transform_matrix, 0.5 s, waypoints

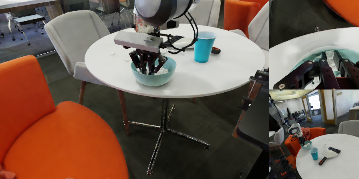R 522 190 47, 4 2 -100, 98 22 4, 20. Camera 175 601 372, 58 -57 -58, -73 -68 -7
matrix: -0.217 0.975 0.040 0.522 0.976 0.217 0.016 0.190 0.007 0.043 -0.999 0.047; gripper: 0.020

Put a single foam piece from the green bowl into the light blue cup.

matrix: -0.230 0.972 0.045 0.527 0.973 0.230 0.013 0.191 0.002 0.047 -0.999 0.041; gripper: 0.021
